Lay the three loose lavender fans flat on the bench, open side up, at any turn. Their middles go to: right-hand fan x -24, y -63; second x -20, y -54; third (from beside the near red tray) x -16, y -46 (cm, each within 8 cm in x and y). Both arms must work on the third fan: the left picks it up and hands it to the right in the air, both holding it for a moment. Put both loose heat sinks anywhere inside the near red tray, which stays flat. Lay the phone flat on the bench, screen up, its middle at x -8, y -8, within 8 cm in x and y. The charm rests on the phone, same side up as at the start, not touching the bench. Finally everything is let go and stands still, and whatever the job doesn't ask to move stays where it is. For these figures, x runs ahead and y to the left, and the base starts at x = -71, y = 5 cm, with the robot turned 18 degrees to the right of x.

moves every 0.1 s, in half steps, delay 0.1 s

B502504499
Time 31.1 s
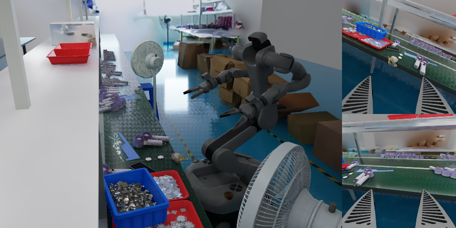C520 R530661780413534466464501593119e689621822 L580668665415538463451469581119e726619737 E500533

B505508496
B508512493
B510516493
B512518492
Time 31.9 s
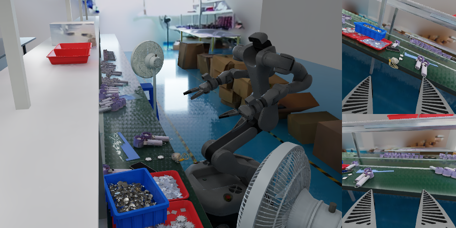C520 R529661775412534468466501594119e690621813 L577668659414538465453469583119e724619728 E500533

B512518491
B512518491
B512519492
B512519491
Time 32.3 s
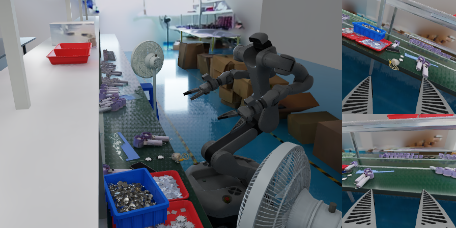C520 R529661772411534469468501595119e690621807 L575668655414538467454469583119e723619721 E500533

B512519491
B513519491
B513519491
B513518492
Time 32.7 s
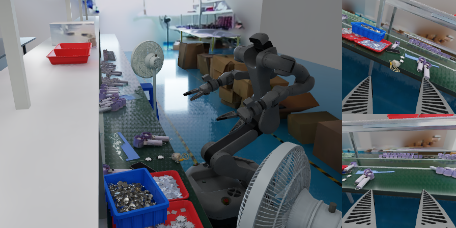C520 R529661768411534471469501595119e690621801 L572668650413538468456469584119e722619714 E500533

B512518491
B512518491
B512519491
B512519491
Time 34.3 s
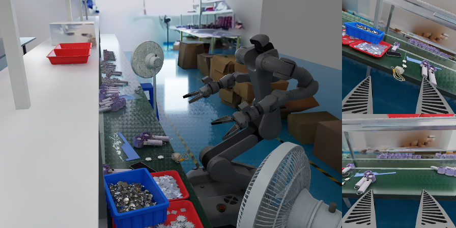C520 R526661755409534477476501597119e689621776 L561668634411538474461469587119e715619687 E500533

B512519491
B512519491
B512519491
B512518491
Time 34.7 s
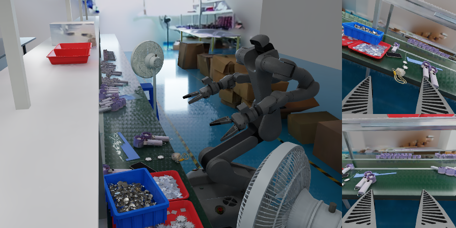C520 R525661751409534479477501597119e689621770 L559668630411538476463469588119e713619680 E500533

B512518491
B512518491
B512519492
B512519492
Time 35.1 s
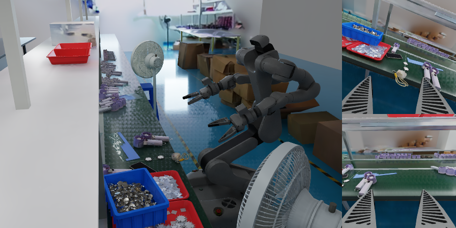C520 R524661748408534480479501598119e688621763 L556668626410538477465469588119e711619674 E500533

B512519491
B512519491
B512519491
B512519491
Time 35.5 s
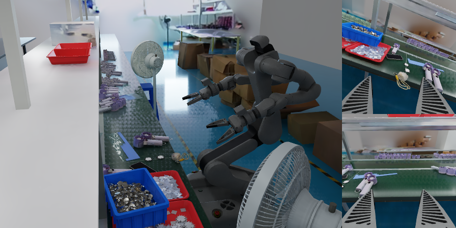C520 R524661744408534482481501598119e688621757 L553668622410538479466469589119e709619667 E500533

B512519491
B512519491
B512519491
B512518491
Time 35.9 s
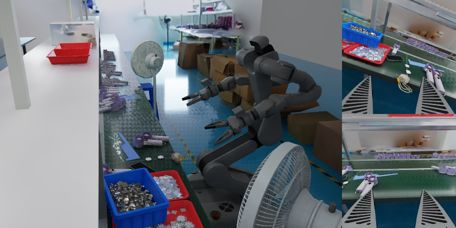C520 R523661741408534483483501598119e687621751 L549668618410538480468469590119e707619661 E500533

B512518492
B512518491
B512519491
B512519491
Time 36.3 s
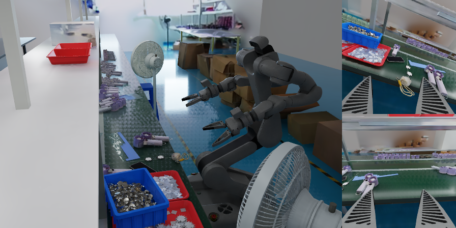C520 R522661738407534485484501599119e686621745 L546668614409538482469469590119e704619654 E500533

B512519491
B512519491
B512519491
B512519491
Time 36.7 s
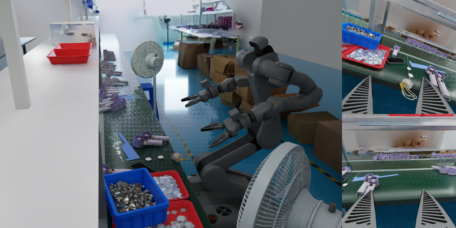C520 R521661734407534487486501599119e685621738 L543668610409538483471469591119e702619648 E500533

B512519491
B512519491
B511519491
B511519492
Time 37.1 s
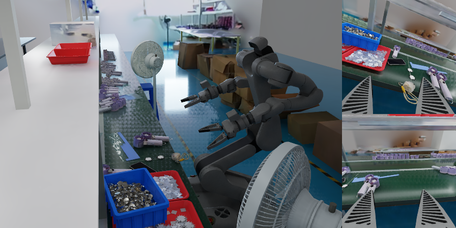C520 R519661731407534488488501599119e684621732 L540668607409538485472469591119e699619641 E500533

B511519492
B512518491
B512518491
B512518491
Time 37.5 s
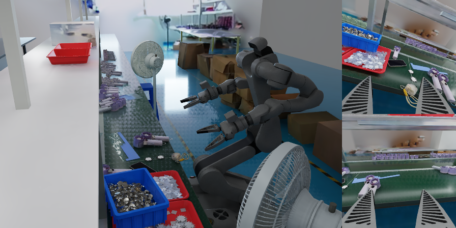C520 R518661728407534490489501599119e683621726 L537668603408538487474469592119e696619635 E500533

B512519491
B512519491
B512519491
B512519491
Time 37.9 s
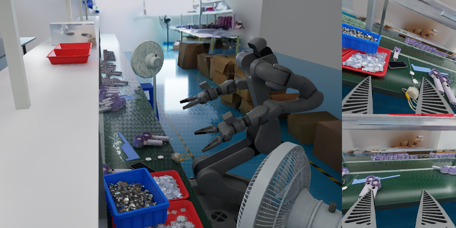C520 R517661725406534491491501600119e682621720 L533668600408538488476469592119e693619629 E500533

B512519492
B511519492
B511519491
B511519491
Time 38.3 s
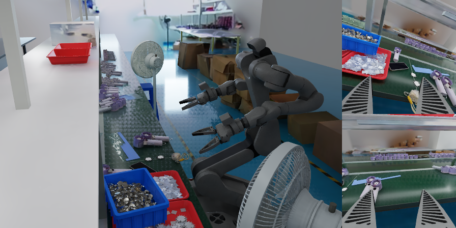C520 R516661721406534493493501600119e680621714 L530668596408538490477469592119e690619622 E500533

B512519491
B512519491
B512519491
B512519491
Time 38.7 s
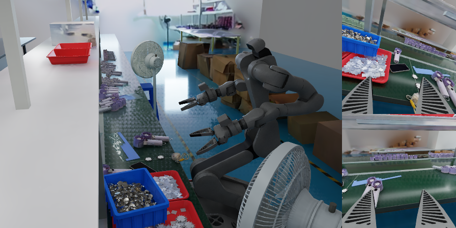C520 R514661718406534495495501600119e679621708 L526668592408538491479469593119e687619616 E500533

B511519492
B511518492
B511518491
B512518491
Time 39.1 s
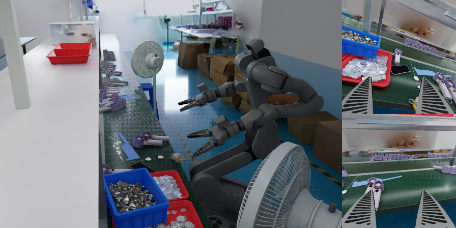C520 R513661715406534496496501600119e677621702 L523668589408538493480469593119e684619610 E500533

B512519491
B512519491
B512519491
B512519491
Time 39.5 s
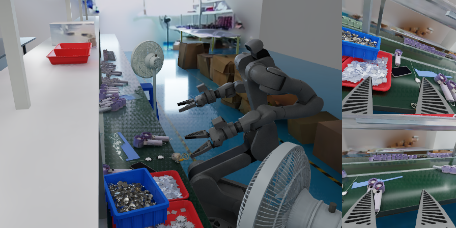C520 R511661711406534498498501600119e675621695 L518668585408538495482469593119e680619603 E500533

B511519491
B511519491
B508515494
B506511497
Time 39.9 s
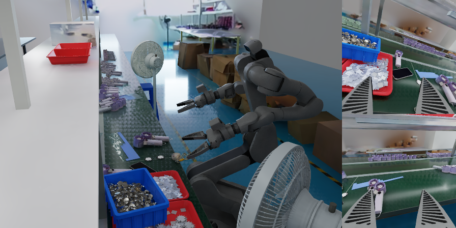C520 R510661709406534500500501600119e674621691 L515668583407538496484469594119e678619598 E500533

B504507498
hold
hold
hold
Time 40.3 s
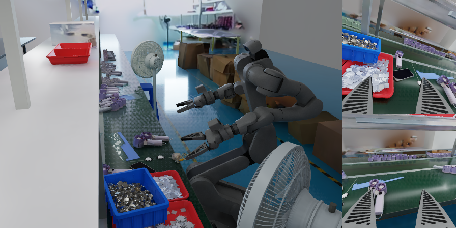C520 R509661707406534500500501600119e673622689 L514668582407538496484469594119e676620595 E500533

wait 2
R490518486500498496495 L492510512496508494500
R478536474500496494495 L484518526490516488500
R461562455502492490489 L469524546482526480495e433602401
R449582441504490486489 L459530557478534474495e376644380
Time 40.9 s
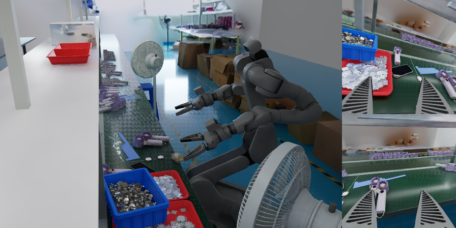C520 R506668702408539497497501600109e668629690 L513673586412547502490476597116e668630587 E500533

R441588435504490484489 L451530571476542472489
R437586435502490484489 L445534569474544480489e311594323
R459548463502494492489 L457512539480528482492e327526302
R466536472502496494489 L459530539474532472489e271482277
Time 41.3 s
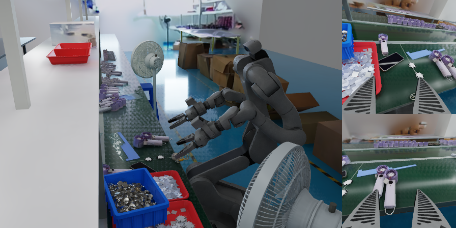C520 R496684691412548492491500600090e654644693 L506678598420559515508486599101e643647564 E500533

R469552464502494490489 L455544551467544462490e190340188
R468548468502494492489 L449558557457556451489e110242187
R474534478502496494489 L445580539445558439493e056188242
R486518488502498496489 L442610489429552429489e040168338
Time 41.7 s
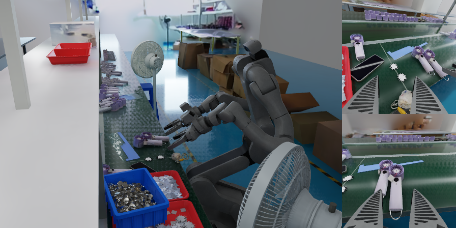C520 R491692684416553490488500599071e647650693 L503677628431561539538485591083e613642541 E500533

R494508498502500498489 L423628421413542429492e063176434
R500504500502500500493 L400632377405534431489e102188515
R502504500 L378624362401534435493e133214583
L364604358403532443491e174234626
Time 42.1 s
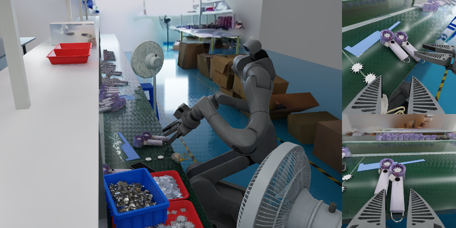C520 R490693684416553490488499599059e644651693 L505691645459579545562488578067e569624534 E500533

L358578368409534451495e216254660
L362542380420530463500e268264663
L373510402436524473500e324280658
L393480421454514489500e390334615
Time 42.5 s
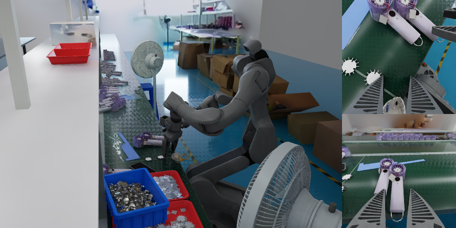C520 R490693685416553491488499599059e645651693 L497700640478592531571493570061e542609545 E500533

L500500500500500500500 B500500500
L500500500500500500500
L500504492
L500498494
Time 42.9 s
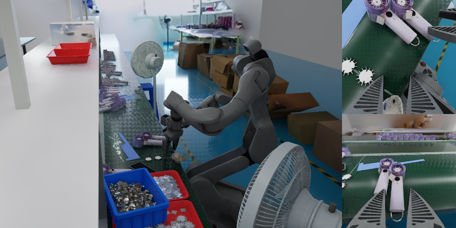C520 R490693684416553490488499599059e645651693 L501703640482594530572492569061e542608545 E500533

L502498496
hold
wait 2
L494496494498492498500
L486492490496486498500
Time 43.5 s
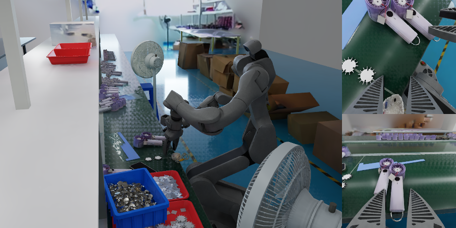C520 R490693684416553490488499599059e645651693 L502702639483594529571492570061e541607545 E500533

L472488484494476498500
L466486480492470496500e476440504
L460486476492468496500e468410508
L442472473492466500500
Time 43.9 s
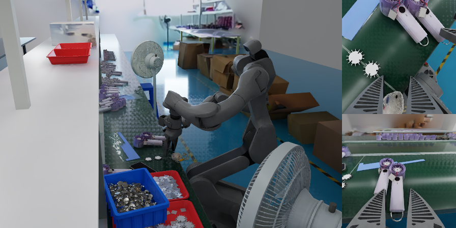C520 R490693684416553490488499599059e645651693 L500702635483597520557493582061e537598546 E500533

L440472477492464502500
L446482477492464500500e472414530
L446484481492466500500
L444484483492468502500
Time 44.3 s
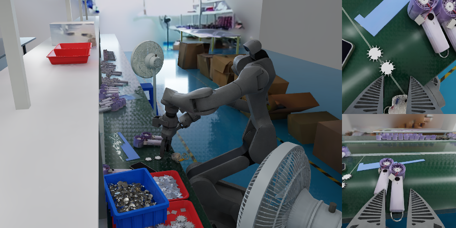C520 R490693684416553490488499599059e645651693 L491700630482598508533498594061e532582552 E500533

L458496484492472500500
L460498486494474500500
L468498490494478500500
L476500492496484500500e488468532
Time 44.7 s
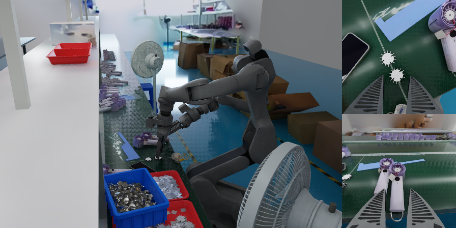C520 R490693684416553490488499599059e645651693 L486701627483599501518502598061e529576557 E500533

L482496498498492500500
L486494502
L494498502
hold
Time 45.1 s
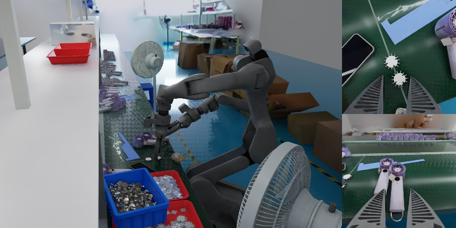C520 R490693684416553490488499599059e645651693 L484700627483599500515503599061e528573560 E500533

hold
L498504504
L498508506
L500510508
L500510506e494472524
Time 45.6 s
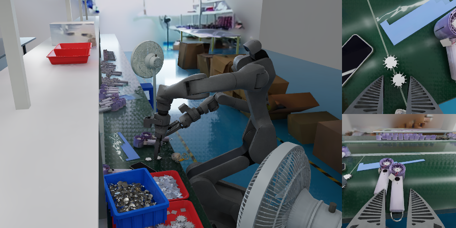C520 R490693684416553490488499599059e645651693 L484701628483599500515502599061e528572562 E500533

L500512504e494464530
L486496510
L490500510
L496506506
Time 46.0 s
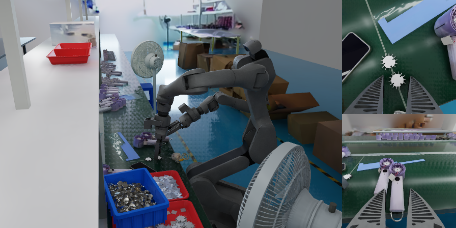C520 R490693684416553490488499599059e645651693 L484703629483599500515503599061e527568566 E500533

L498510502e498476524
L500512500e498472526
L488496506
L494500504
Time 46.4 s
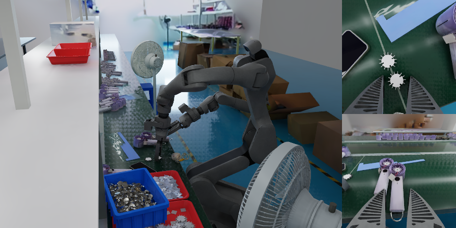C520 R490693684416553490488499599059e645651693 L484705629484599500515503599061e526566569 E500533

L498506500
L500506500e500488514
L500508500e500486516
L500500500
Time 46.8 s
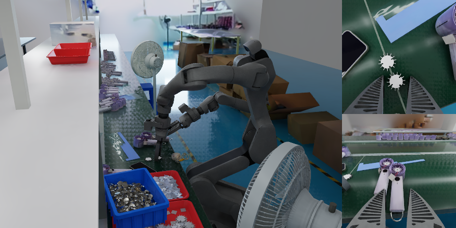C520 R490693684416553490488499599059e645651693 L484705629484599500515503599061e526565570 E500533

hold
hold
hold
hold
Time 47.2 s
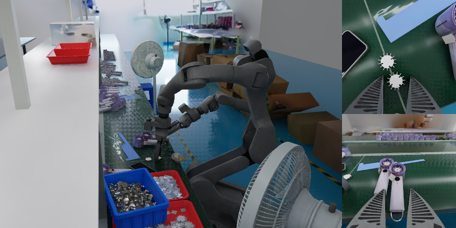C520 R490693684416553490488499599059e645651693 L484705629483599500515503599061e526564571 E500533

R504504500500500500495
R508508500500498500495
R502520500
R494528500
R486530498 Le500490512
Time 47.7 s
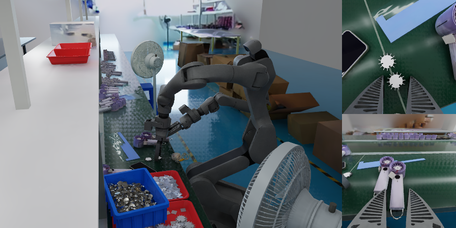C520 R491697684416553490487498599054e645651694 L484705629483599500515503599061e526563571 E500533

R478528498 Le500490514
R480522498
R486518498
R492508500498500502495 L500502500500500500495
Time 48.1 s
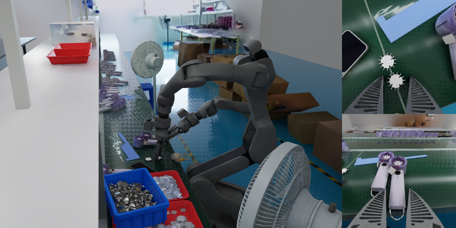C520 R488702684416553490487498599054e644652694 L484705629483599500515502599061e526562572 E500533

R496500500498500500495 L500502500500500500495
R498498500498500500489 L500502502500500500489
R498498500498500500489 L500502502500500500489
R496496500498502500489 L500502500500500500489
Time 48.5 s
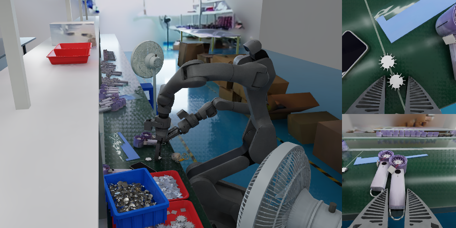C520 R488703684416553489487499599042e644652694 L484705629483599500514503599046e526562572 E500533

R496496500498502500489 L500502500500502498489
R498496500500500500495 L500502500500502498489
R498496500500500500495 L502502500500500500489
R498498500500500500495 L502502500500500500495
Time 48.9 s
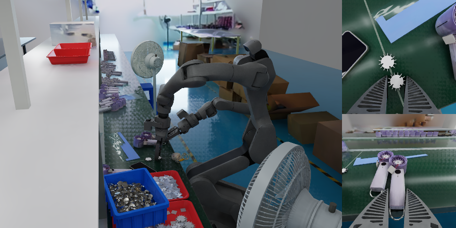C520 R488702684416553490487499599042e643652693 L484705629483599500515503599043e526562573 E500533

R498500500500500500505 L500502500500500500495
R500484500 L500486500500500500495
R500468500 L502472502500500500505
R498452498 L500458500
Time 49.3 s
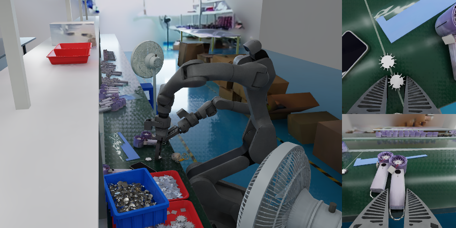C520 R488699684416554490487499599042e643653693 L484703629483599500514503599043e527561572 E500533

R498448498 L498454500
R498456500 L498460500
R498468500 L500468500
R500484498 L500482500
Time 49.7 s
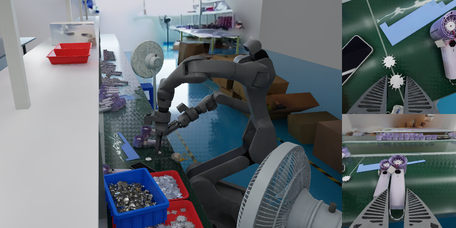C520 R488691684416554490487499599042e641653693 L484696629483599500514503599043e528557571 E500533

R500494500 L500492502
hold
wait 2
R486500524500502500500 L506498480500502498500
R473502546500504500500 L508498458500504500500
